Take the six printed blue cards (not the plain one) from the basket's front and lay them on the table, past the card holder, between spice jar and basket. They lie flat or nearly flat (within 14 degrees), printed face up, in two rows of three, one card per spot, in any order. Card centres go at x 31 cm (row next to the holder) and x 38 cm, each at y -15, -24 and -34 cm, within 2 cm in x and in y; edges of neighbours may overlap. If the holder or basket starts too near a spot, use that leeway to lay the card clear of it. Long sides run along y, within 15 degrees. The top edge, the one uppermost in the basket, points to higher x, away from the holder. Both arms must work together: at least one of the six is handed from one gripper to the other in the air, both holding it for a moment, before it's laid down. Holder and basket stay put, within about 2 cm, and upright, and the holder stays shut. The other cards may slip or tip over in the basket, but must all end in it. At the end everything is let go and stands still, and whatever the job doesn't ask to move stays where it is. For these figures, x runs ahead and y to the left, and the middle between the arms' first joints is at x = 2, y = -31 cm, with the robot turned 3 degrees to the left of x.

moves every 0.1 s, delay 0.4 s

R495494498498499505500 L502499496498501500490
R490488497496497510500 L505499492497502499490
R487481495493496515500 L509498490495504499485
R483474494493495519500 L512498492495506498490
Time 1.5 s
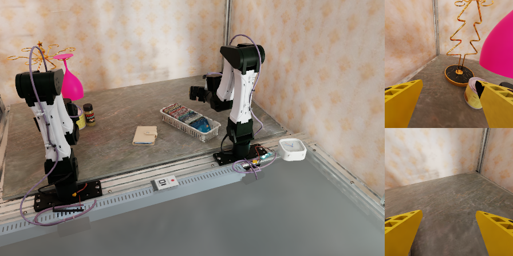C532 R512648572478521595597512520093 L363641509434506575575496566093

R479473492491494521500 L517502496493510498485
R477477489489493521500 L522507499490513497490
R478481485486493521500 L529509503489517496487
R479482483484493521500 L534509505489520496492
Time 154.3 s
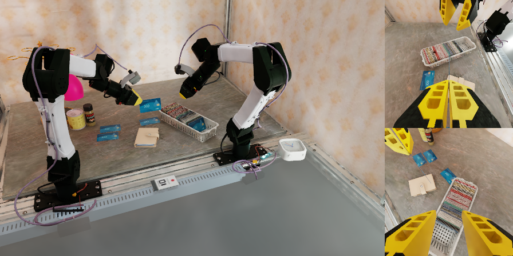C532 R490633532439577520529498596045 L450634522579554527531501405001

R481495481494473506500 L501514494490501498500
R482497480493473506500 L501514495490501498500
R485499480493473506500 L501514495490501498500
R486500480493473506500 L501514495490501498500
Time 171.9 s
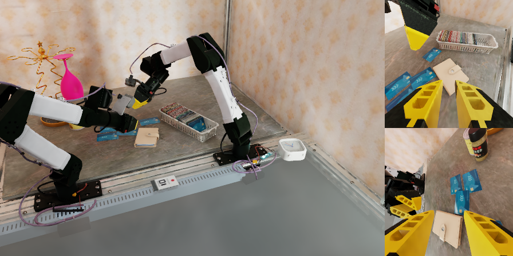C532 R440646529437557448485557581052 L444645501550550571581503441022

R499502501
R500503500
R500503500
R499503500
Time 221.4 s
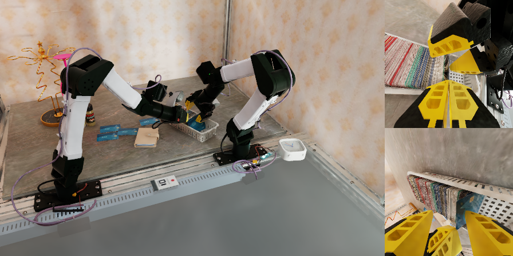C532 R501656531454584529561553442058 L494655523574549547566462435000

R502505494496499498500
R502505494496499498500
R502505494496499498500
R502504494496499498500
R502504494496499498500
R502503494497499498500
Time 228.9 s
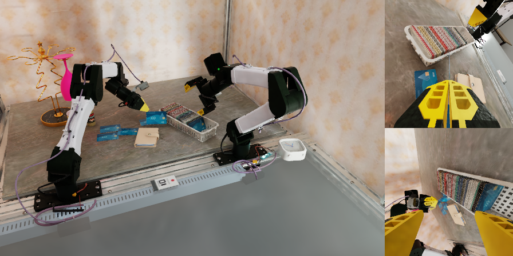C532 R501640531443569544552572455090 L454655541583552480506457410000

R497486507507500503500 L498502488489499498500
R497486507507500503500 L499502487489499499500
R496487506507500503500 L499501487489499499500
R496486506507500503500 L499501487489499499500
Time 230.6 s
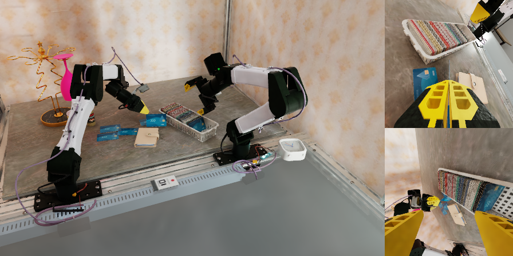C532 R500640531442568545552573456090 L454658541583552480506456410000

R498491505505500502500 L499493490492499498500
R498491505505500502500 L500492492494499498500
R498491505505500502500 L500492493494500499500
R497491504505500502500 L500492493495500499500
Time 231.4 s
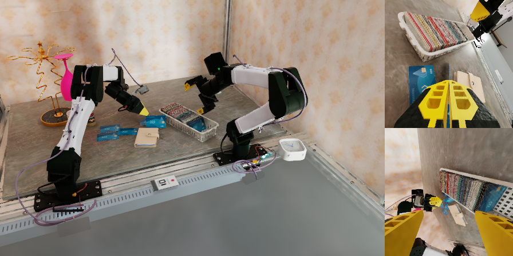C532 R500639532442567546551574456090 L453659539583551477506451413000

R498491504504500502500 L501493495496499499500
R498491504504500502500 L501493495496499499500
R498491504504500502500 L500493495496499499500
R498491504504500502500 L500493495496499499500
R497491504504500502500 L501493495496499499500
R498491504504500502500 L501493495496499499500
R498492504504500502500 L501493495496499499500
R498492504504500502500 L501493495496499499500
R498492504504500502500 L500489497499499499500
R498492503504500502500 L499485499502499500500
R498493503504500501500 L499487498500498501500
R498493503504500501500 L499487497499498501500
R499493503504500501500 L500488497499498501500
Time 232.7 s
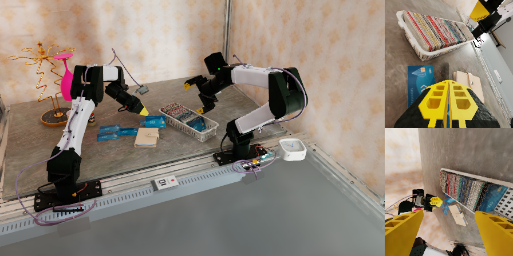C532 R500639532442567546551574457090 L453659539583550477506450413000

R499493504503500501500 L501489497500499501500
R499493504504500501500 L501489498
R498493503503500501500 L502490499502500500500
R498493503503500501500 L503492500502500500500
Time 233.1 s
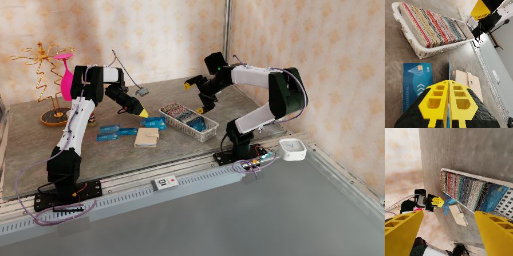C532 R500638532441567546551575457090 L453661537583550475507447415000

R498493503503500501500 L503491500
R499493504503500501500 L502490501
R499493504503500501500 L502489502504500500500
R498493503503500501500 L502488502504500500500
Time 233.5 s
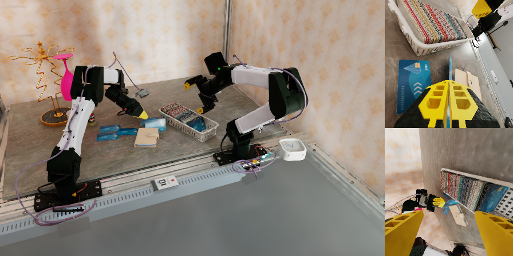C532 R500638532441567546551575457090 L453662536583549474507444417000

R498493503503500501500 L502488502504500500500
R498494503503500501500 L502488502504500500500
R499493504503500501500 L502488502504500500500
R499493504503500501500 L502488502504500500500
R498493503503500501500 L502488502504500500500
R498493503503500501500 L502489502503500500500
R498493503503500501500 L501491502
R499493504503500501500 L501494501
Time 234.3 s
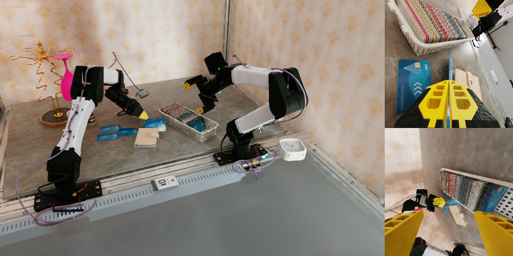C532 R500638532441567546551575457090 L453662536583549474507445417000

R499493504503500501500 L501495501
R499494503503500501500 L501495501
R498495503503500501500 L501495501
R498495503503500501500 L501495501
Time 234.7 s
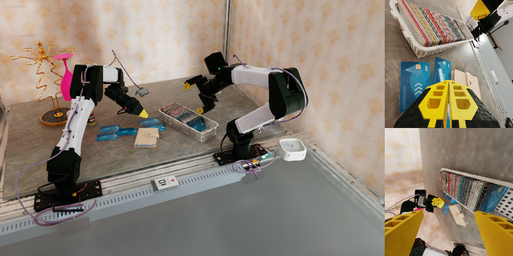C532 R500638532441566546551575457090 L453660537583550475507446416000

R499495503503500501500 L501495501
R499496503 L501495501
R499496503 L500495501
R499496502 L500496501
R500496502 L500496501
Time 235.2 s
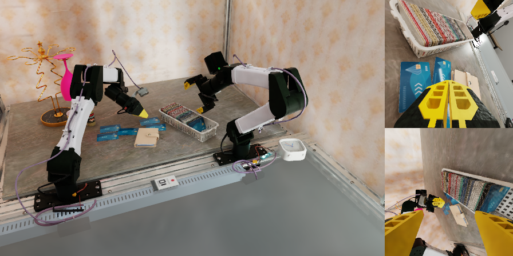C532 R500638532441566547551575458090 L453660537583550475507446416000

R500496502 L500496501
R499496502 L500496501
R499496502 L500496501
R499496502 L500496501
R500497503 L500496501
R500496503 L500497501
R500496502 L500497501
R499496502 L500498501
R499496502
R499496502
R499496502
R500496502
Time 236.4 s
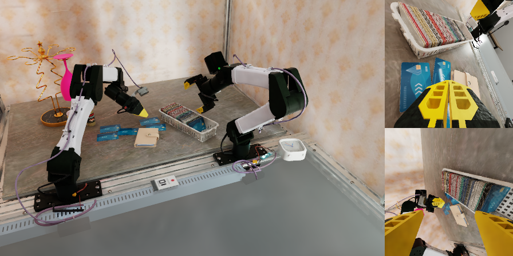C532 R500638532441566547551575458090 L453659537583550476507447416000

R500496503
R500497503
R499496502
R498503502500500499500 L500495499501500500530
R498509503497500498500 L499490500502500500530
R498515504495501496500 L499485500504500499540
R498517504494501495500 L500482500505500499523
R499513503496500496500 L500487499503500499514
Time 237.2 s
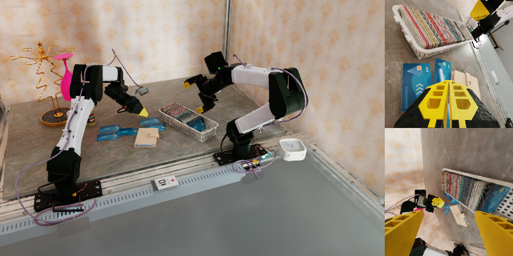C532 R500638532441566547551575458090 L453659537583550476507447415005

R499510503497501497500 L500495498
R499509503497500497500 L500503498
R499510503497500497500 L500507498
R499507503 L500507498
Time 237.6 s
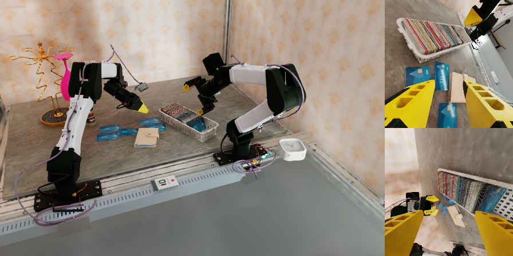C532 R500642533443570543553571454090 L453654538583551478507451413050

R499506503498500498500 L500507498
R499506503 L500507497
R499508503498500498500 L500507497
R498509502497500498500 L500507498
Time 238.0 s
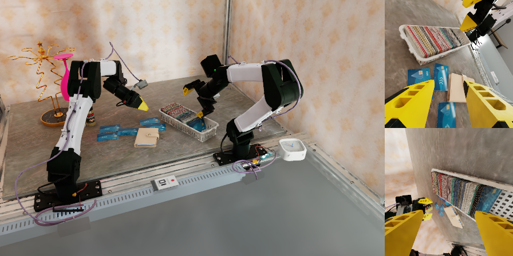C532 R500645533446574540556567451090 L453652538584551479507453412052

R499507501498500498500 L500507498
R499504501 L500507498
R499501501 L500507498
R500501502 L500507497
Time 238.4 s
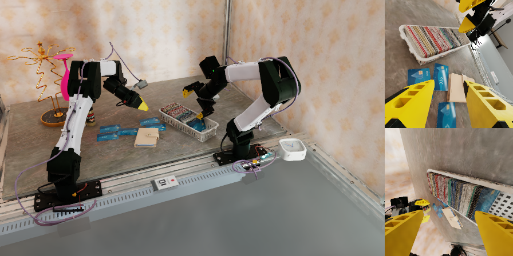C532 R499647533447576538557565449090 L453652538584551479507453412052

R500501502 L500507498
R500501502 L500506498
L501505499
L501505499
L501505499
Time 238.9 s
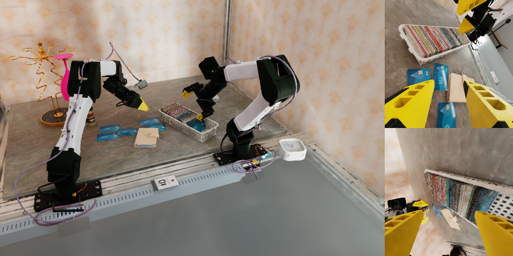C532 R499649533448577537557563448090 L453652538584551479507452412052

L500505499
L500505499
L500504500
L501504500
L501504500
L501504500
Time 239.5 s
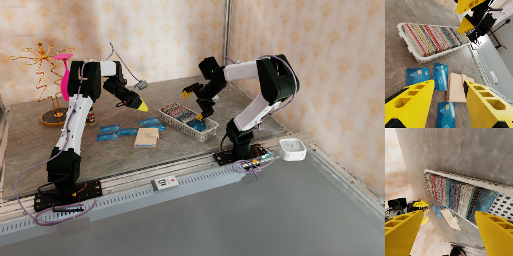C532 R499649533448577537557563448090 L453653537583551479507452413052

L500504500
L500504500
L500504500
L501503500
L501503500
L500503501
L500503501
L503491499501498500500
L505478497502497500500
L508471497505492499493
L511464500509489497493
L515466498510486497492
L518471501510485496500
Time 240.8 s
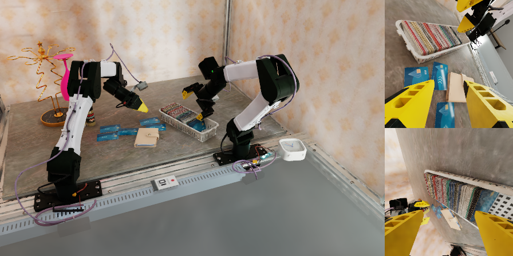C532 R499649533448577537557563448090 L453653536583551478508450414052

L519479502509484497494
L518481505509483497500
L519483507510482497493
L519482508511481498495
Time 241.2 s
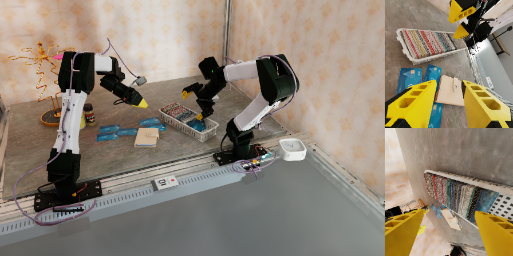C532 R499649533448577537557563448090 L454645531585551488517452414043

L522483510512479499493
L524483511513477499495
L529483512513475498493
L533482514514472497500
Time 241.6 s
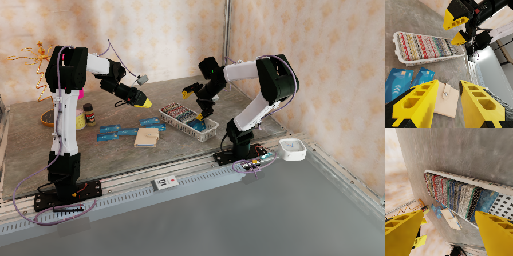C532 R499649533448577537557563448090 L459641525587550501529452417036

L538481518514470496500
L541481521515468495500
L529478527514473494500
L528480532513477494500
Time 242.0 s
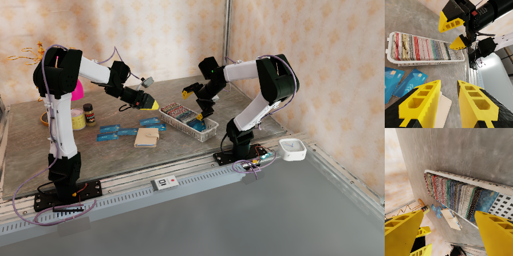C532 R499649533448577537557563448090 L466640519585551516542455421028

L529482535512480494500
L529491534511484495500
L530500532510489496500
L524501534510490495500
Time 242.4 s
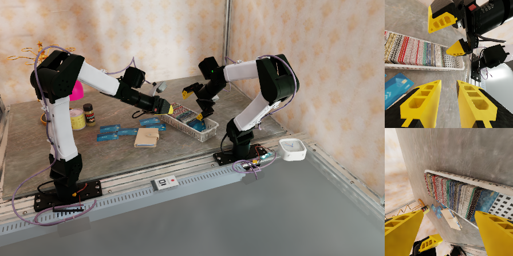C532 R499649533448577537557563448090 L479642515580551532556458428027

L522497534511491495500
L521492529511493494500
L520490526511494494500
L517490524511494494500
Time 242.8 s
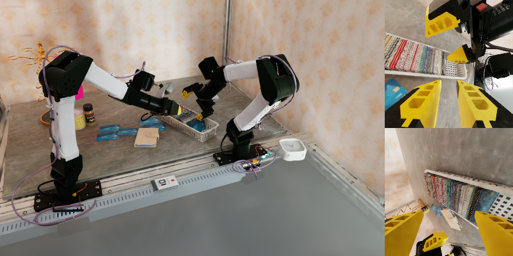C532 R499649533448577537557563448090 L486645518576551539562459433027

L516491524511494495500
L516492523511494495500
L515490523511494495500
L514488522510494495500
